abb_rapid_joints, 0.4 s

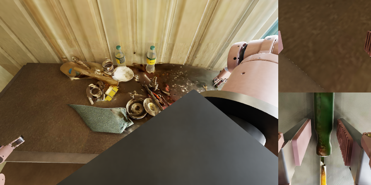R joints -122 35 130 -17 84 68 -43, 197 -920 14, 7 -6 -100, -60 -80 0, 29. L joints -82 -99 94 -100 18 43 -27, 585 435 97, 76 -1 -65, 2 -100 4, 81. Torso joints 189. Base. Head -35 54. Camera 52 -36 791, 47 -33 -82, -58 -81 0
T_ROB_R: MoveAbsJ [-122.3,35.4,129.9,-16.9,84.5,67.7,-43.0], vmax, fine, tool0;
T_ROB_R: g_MoveTo 29.4;
T_ROB_L: MoveAbsJ [-81.7,-99.0,94.4,-99.8,18.5,42.7,-26.5], vmax, fine, tool0;
T_ROB_L: g_MoveTo 81.4;
Set_torso [189.0];
Set_base [0.0,0.0,0.0];
Set_head [-35.4,54.4];

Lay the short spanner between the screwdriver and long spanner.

T_ROB_R: MoveAbsJ [-131.7,34.8,132.8,-27.9,87.8,70.3,-34.7], vmax, fine, tool0;
T_ROB_R: g_MoveTo 30.4;
Set_base [0.0,0.0,0.1];
